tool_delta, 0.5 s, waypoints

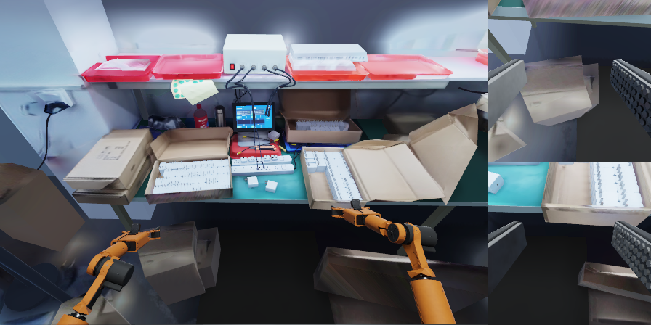R 390 767 559, -1 67 74, 100 -1 2, 73. L -382 824 499, 1 68 73, 100 -3 2, 73. Base. Camera 961, 0 68 73, 100 0 0

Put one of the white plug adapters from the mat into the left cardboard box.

R501500500500500500500 L500500500 B524492502
